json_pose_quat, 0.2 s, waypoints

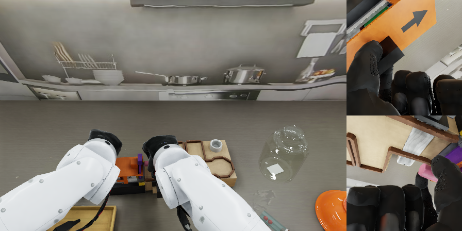R 510 53 95, 0 42 -91, -100 4 2, 12, tips -14 -136 174, -16 -165 171, -13 -137 112, 2 -131 102, 13 -132 90. L 501 168 99, 1 -1 -100, 99 14 1, 13, tips 7 135 180, 2 165 177, 2 139 117, 13 138 107, 27 128 86. Camera 73 -8 682, 73 0 -68, 1 -100 1
{"right": {"position": [0.510, 0.053, 0.095], "rotation": [0.150, -0.674, 0.706, 0.157], "gripper": 0.012, "thumb": [-0.014, -0.136, 0.174], "index": [-0.016, -0.165, 0.171], "middle": [-0.013, -0.137, 0.112], "ring": [0.002, -0.131, 0.102], "little": [0.013, -0.132, 0.090]}, "left": {"position": [0.501, 0.168, 0.099], "rotation": [0.007, 0.655, 0.756, 0.002], "gripper": 0.013, "thumb": [0.007, 0.135, 0.180], "index": [0.002, 0.165, 0.177], "middle": [0.002, 0.139, 0.117], "ring": [0.013, 0.138, 0.107], "little": [0.027, 0.128, 0.086]}}

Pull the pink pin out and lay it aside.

{"right": {"position": [0.510, 0.046, 0.095], "rotation": [0.148, -0.677, 0.704, 0.154], "gripper": 0.000, "index": [-0.016, -0.166, 0.171]}, "left": {"position": [0.500, 0.168, 0.099], "rotation": [0.005, 0.655, 0.756, 0.000], "gripper": 0.000, "thumb": [0.007, 0.136, 0.180]}}
